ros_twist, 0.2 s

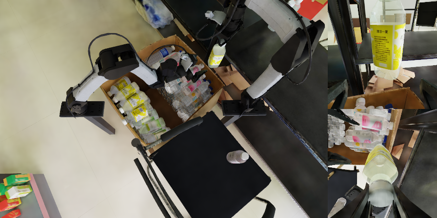R 236 -262 201, 0 -2 -100, 72 -69 1, 31. L 207 -183 74, 43 -90 -4, -90 -43 1, 95. Camera -291 2 829, 33 -1 -94, -1 -100 0

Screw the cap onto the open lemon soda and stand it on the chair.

right_twist: {linear: {x: -0.049, y: 0.115, z: -0.002}, angular: {x: 0.02, y: 0.01, z: 0.47}}
right_gripper: {position: 0.027}
left_twist: {linear: {x: 0.000, y: 0.000, z: 0.000}, angular: {x: 0.00, y: 0.00, z: 0.00}}
left_gripper: {position: 0.096}
